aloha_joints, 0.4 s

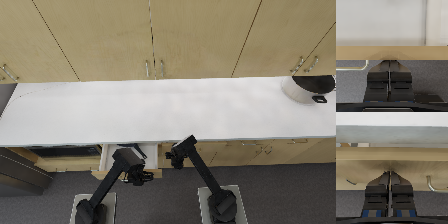R joints 34 64 25 35 -50 -2, 405 -131 -78, 76 -3 -65, -1 -100 2, 0. L joints -50 52 43 -45 -31 -4, 240 102 -63, 43 1 -90, -3 -100 -2, 0. Camera -86 -48 1179, 54 -3 -84, -7 -100 -1
[-0.881, 0.901, 0.753, -0.787, -0.544, -0.068, 0.00, 0.594, 1.114, 0.440, 0.613, -0.878, -0.036, 0.00]

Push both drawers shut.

[-0.788, 0.946, 0.639, -0.773, -0.656, 0.012, 0.00, 0.554, 1.131, 0.344, 0.597, -0.869, -0.066, 0.00]
